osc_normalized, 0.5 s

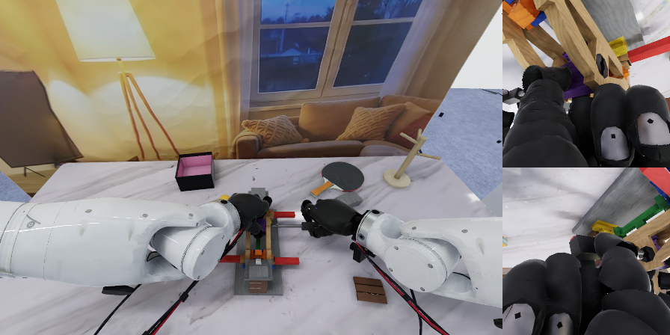R 461 -149 125, 2 50 -87, -100 3 0, 13, tips -50 -118 188, -40 -138 195, -50 -116 104, -25 -109 113, -14 -106 107. L 463 -25 137, 0 -50 -87, 100 -3 2, 14, tips -16 125 205, -5 135 201, -23 116 122, -2 109 119, 11 106 112. Camera 164 -9 619, 72 1 -69, 0 -100 -2

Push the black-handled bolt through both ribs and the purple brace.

[0.002, 0.036, 0.004, 0.011, -0.007, 0.013, 1.00, 0.000, 0.000, 0.000, 0.000, 0.000, 0.000, 0.000, 0.000, 0.000, 0.000, 0.000, 0.000, 0.000, 0.000, 0.000, 0.000, 0.000, 0.000, 0.000, 0.000, 0.000, 1.00, 0.000, 0.000, 0.000, 0.000, 0.000, 0.000, 0.000, 0.000, 0.000, 0.000, 0.000, 0.000, 0.000, 0.000, 0.000]
